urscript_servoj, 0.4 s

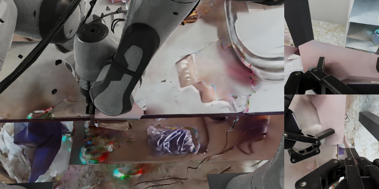R joints 30 34 17 -132 -26 170 -19, 321 121 90, 1 14 -99, -100 5 0, 5. L joints -21 68 4 -83 -33 89 -14, 359 55 20, -87 -23 -43, -26 97 0, 88. Camera -108 0 833, 54 -5 -84, -5 -100 3
servoj([0.5183, 0.5895, 0.3049, -2.3055, -0.4459, 2.9598, -0.3368]) # right
rq_move(241) # right
servoj([-0.3686, 1.1896, 0.0756, -1.4544, -0.5719, 1.5573, -0.2449]) # left
rq_move(1) # left

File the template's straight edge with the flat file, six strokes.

servoj([0.6108, 0.4522, 0.2795, -2.4098, -0.4734, 2.9548, -0.2578]) # right
rq_move(255) # right
servoj([-0.3694, 1.1276, 0.0817, -1.4859, -0.5579, 1.5484, -0.2633]) # left
rq_move(7) # left
